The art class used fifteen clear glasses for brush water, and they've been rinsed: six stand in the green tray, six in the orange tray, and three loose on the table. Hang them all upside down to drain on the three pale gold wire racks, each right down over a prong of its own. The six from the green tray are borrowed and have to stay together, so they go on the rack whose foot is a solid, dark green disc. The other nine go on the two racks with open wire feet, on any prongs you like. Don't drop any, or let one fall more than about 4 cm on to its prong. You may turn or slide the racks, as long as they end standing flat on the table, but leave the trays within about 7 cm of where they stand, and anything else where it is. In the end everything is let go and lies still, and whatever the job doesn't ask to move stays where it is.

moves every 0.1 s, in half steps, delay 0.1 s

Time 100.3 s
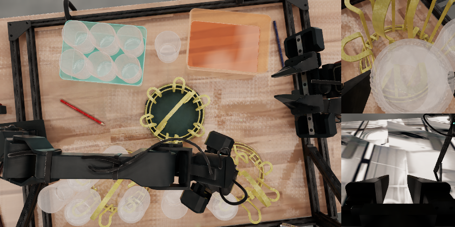C587 R540598268409461490512499401029 L532660219560574471457499410071

L502508500500500502490
L500508500
L500506500
L500506500
L500506500
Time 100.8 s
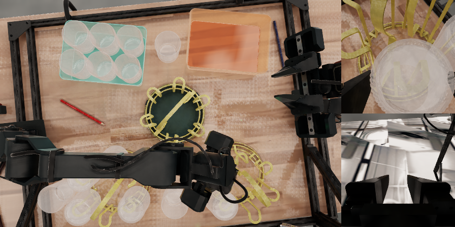C587 R540598268409461490512499401029 L532662219559575470457498410071

hold
hold
hold
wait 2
L500500500500500500514
L500500500500500500509
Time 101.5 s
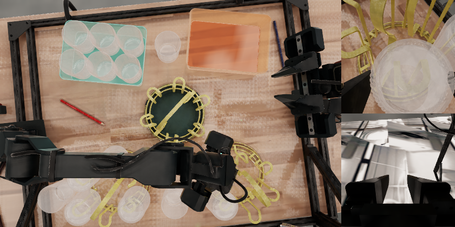C587 R540598268409461490512499401029 L532662219559575470457498410071

L500500500500500500508
hold
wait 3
L498498500
L498492502
L488474505
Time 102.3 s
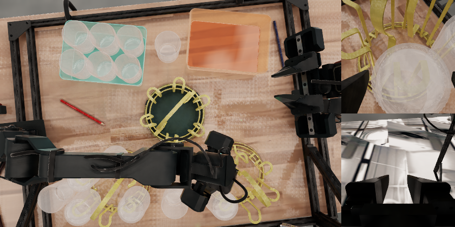C587 R540598268409461490512499401029 L532662219559575470457498410079

L479458510500498502500
L454444516500494504500
L434442520499490506500
L426460519501490506500
L428478520501490506500
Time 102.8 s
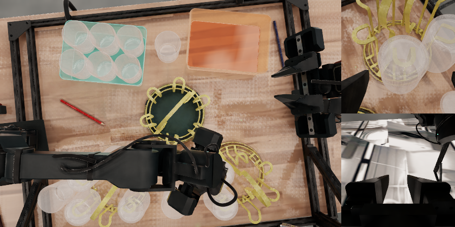C587 R540598268409461490512499401029 L522650222558576473461497408079

L430486520499488508500
L459492512500492504500
L458494516500494504500
L442498521499492506500
L429494526499490508500
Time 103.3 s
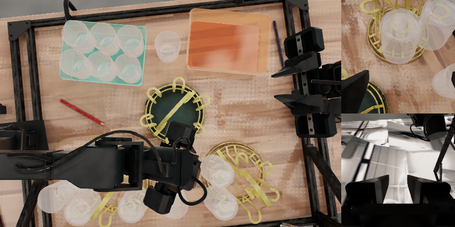C587 R540598268409461490512499401029 L508646226557579477468495405079

L457496514500492504500
L456498516500494504500
L444500525499490506500
L431500532499490508500
L458500518500494504500
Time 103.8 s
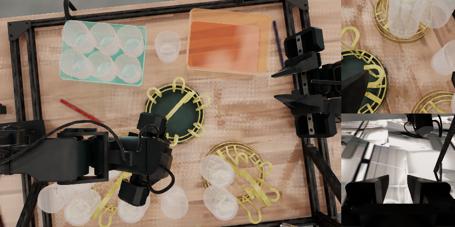C587 R540598268409461490512499401029 L494645231555581481475493403079

L460502521500494504460
L447504529501490506460
L436504536501488508463
L438506539499488508483
L440508543499490508493
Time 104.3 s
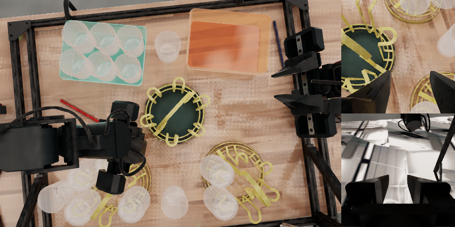C587 R540598268409461490512499401029 L480645239552584485484493402034

L446508539499490506500
L448508540499490506500
L446510543499488508500
L454510540501490508500
L454512540501490506500
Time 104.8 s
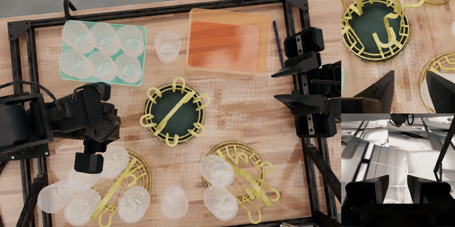C587 R540598268409461490512499401029 L467647249548587489494491401030

L452514546499488506500
L460512539499490506500
L462514539499490508500
L458516546499488508500
L469514537499490506500
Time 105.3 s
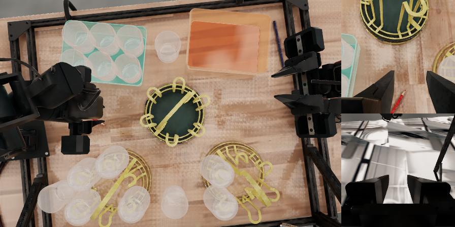C587 R540598268409461490512499401029 L456650259544589493503491400030

L469516535499490508500
L464520545499486508500
L457526554501484510500
L461528551501484510500
L466528547499484510500
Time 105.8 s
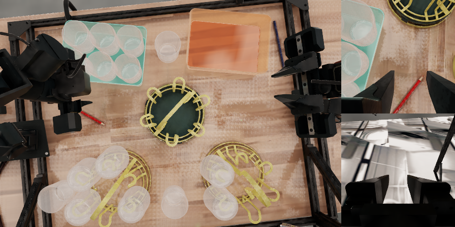C587 R540598268409461490512499401029 L447654271539592498515491402030

L468530545499484510500
L472530542499484510500
L473530538499484512500
L477530534499484512500
L479530532499484510500
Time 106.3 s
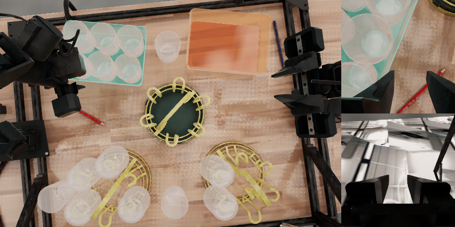C587 R540598268409461490512499401029 L440662281531595502529492405030

L481530528499484510500
L482528524499484510500
L484526521499484510500
L486524519499484510500
L491514511499490506500
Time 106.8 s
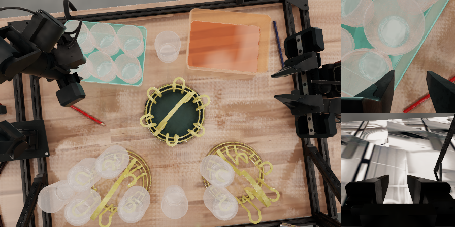C587 R540598268409461490512499401029 L435668287522597505543495410030

L493514509499490506500
L493514509499490508500
L495514508499490506500
L495510506499490506500
L495508506499490506500
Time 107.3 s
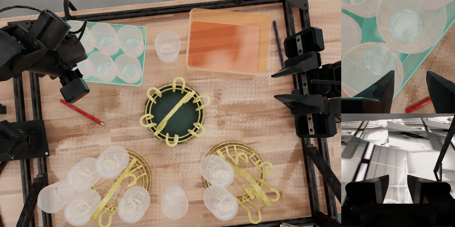C587 R540598268409461490512499401029 L434672290516598506551497414030

L495510506499492506500
L497506506500494504500
L497506506500494504500
L497506506500494504500
L496506504
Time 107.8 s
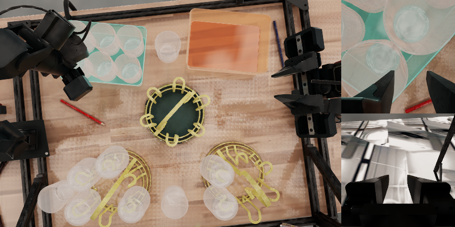C587 R540598268409461490512499401029 L433673291512599507556499417030

L498504502
L498504502
hold
hold
hold
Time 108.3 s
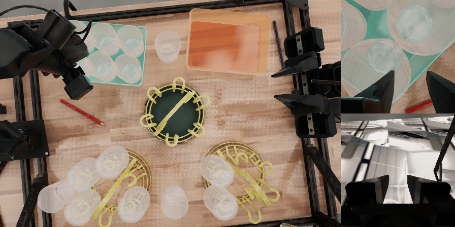C587 R540598268409461490512499401029 L432674291511599507557499418030

hold
L498510500
L498518498
L498524498
L498524500
L500518500
L500514500
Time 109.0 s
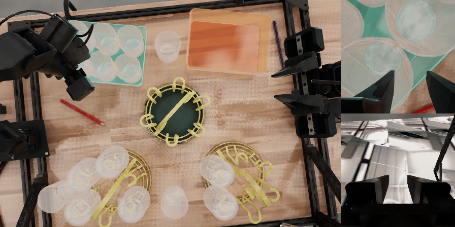C587 R540598268409461490512499401030 L432679291511599507557499418030

L500512500
L500512500
L500508500
L500508500
L500510500
